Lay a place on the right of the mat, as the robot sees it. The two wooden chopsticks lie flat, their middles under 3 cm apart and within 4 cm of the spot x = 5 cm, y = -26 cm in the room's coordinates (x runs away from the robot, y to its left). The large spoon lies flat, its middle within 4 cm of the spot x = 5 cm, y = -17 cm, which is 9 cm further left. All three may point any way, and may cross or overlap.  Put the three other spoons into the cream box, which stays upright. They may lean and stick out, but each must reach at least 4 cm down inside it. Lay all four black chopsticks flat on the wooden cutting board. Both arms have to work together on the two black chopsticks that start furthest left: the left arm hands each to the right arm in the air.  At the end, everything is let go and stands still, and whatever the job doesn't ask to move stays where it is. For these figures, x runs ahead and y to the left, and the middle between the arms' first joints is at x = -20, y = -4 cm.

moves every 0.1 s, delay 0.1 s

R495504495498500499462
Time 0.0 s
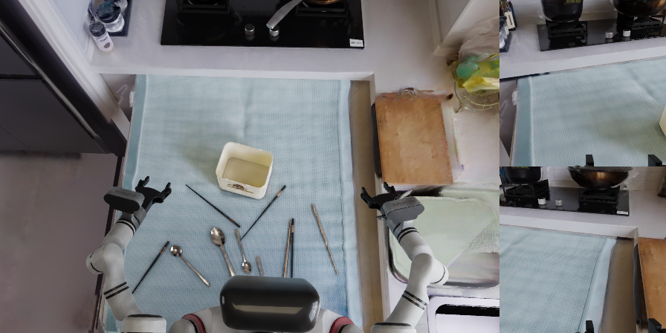C569 R594808350482556581597500522063e581772238 L428808355522558579596503471063e432771243

R491507490495500499462
R481515480488499497474e503499493
R475520474483498494493e506498495
R472525467478497491500
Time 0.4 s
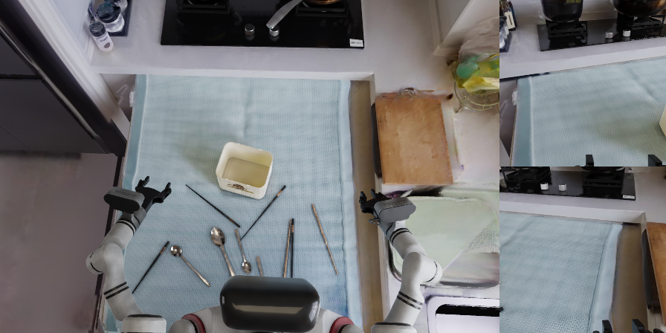C569 R587812344482566573597501523026e580772238 L428808355522558579596503471063e432771243

R471526465474498490500
R466524466473497491500e508496536
R467522468473497491500e509493544
R475521470475496490500
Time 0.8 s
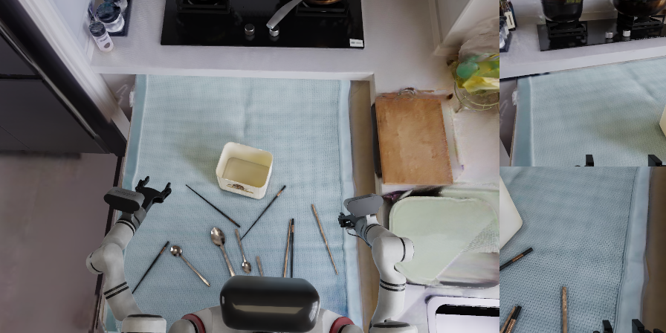C569 R573823330488590543597501524026e581771247 L428808355522558579596503471063e432771243

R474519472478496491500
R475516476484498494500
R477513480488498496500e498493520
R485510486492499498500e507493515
